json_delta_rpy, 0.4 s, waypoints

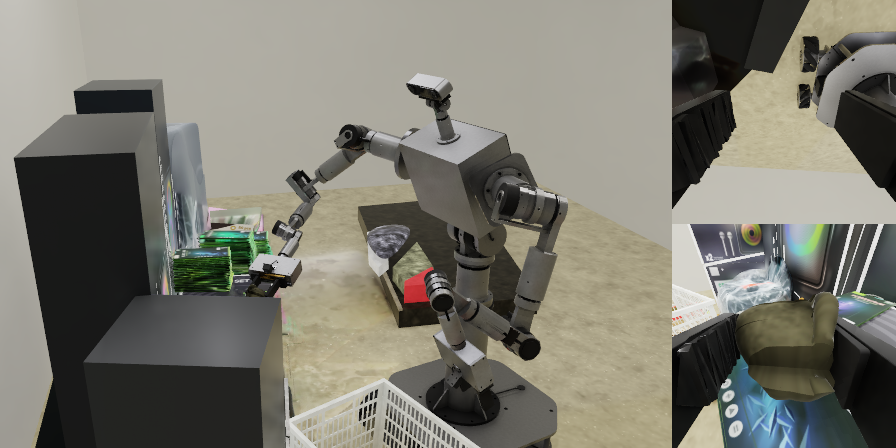R 675 -178 50, 71 65 -26, 67 -74 -1, 52. L 371 448 -1, -40 1 -92, -3 -100 1, 72. Base. Camera 1239 1412 883, -43 -83 -34, -89 46 0

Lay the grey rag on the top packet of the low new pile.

{"right": {"position": {"x": -1.1, "y": -0.8, "z": -5.4}, "rotation": {"roll": -0.8, "pitch": 0.3, "yaw": -0.1}, "grip": 0.99}, "left": {"position": {"x": 0.1, "y": 0.0, "z": 0.0}}}
